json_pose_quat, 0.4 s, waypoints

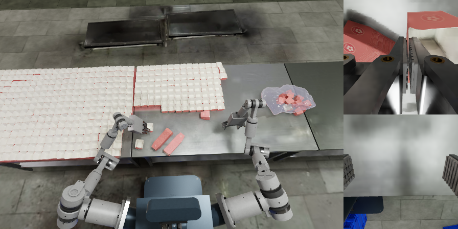R 445 -417 128, -4 -1 -100, -1 -100 1, 81. L 456 154 116, 6 -39 -92, 99 -5 9, 2. Camera 27 0 1256, 43 -1 -90, -4 -100 -1
{"right": {"position": [0.445, -0.417, 0.128], "rotation": [0.006, 1.000, -0.006, -0.019], "gripper": 0.081}, "left": {"position": [0.456, 0.154, 0.116], "rotation": [0.168, 0.715, 0.669, -0.112], "gripper": 0.002}}

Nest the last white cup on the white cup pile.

{"right": {"rotation": [0.006, 1.000, -0.006, -0.020]}, "left": {"position": [0.385, 0.215, 0.128], "rotation": [0.172, 0.747, 0.635, -0.096], "gripper": 0.003}}
